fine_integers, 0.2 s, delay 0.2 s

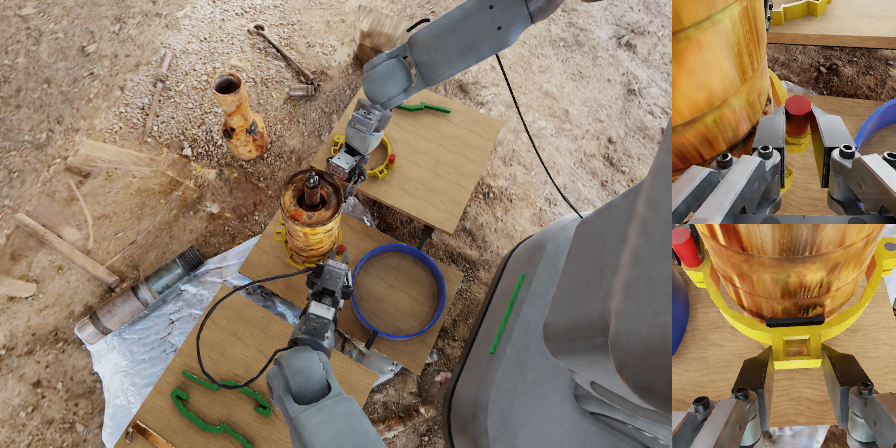R 439 -62 136, 6 68 -73, 100 0 9, 30. L 365 16 147, 22 -87 -45, -97 -21 -7, 15. Camera 255 238 917, 18 -32 -93, -87 -49 0
43857,-6167,13588,-17811,-18401,-7880,2996,36526,1586,14728,17248,-14506,11303,1522

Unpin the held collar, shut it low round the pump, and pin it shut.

43877,-6045,13729,-17825,-18376,-7886,5044,36505,1703,14739,17248,-14507,11294,3022
